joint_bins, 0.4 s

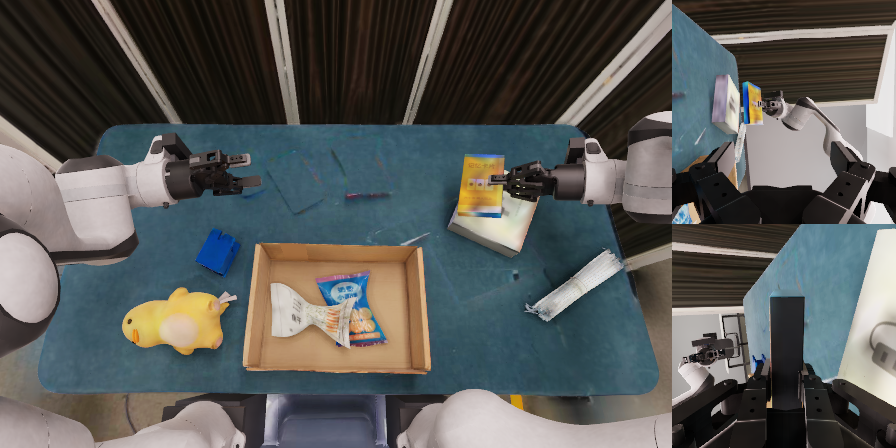R joints -59 34 25 -111 46 102 -93, 525 -382 159, 18 90 -40, -11 -39 -92, 20. L joints 11 19 7 -132 -84 82 20, 497 138 251, 15 -99 2, -6 1 100, 85. Camera 150 -27 874, 36 0 -93, 1 -100 0

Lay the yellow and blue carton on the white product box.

121 126 118 126 137 147 125 0 128 128 128 128 128 128 128 255
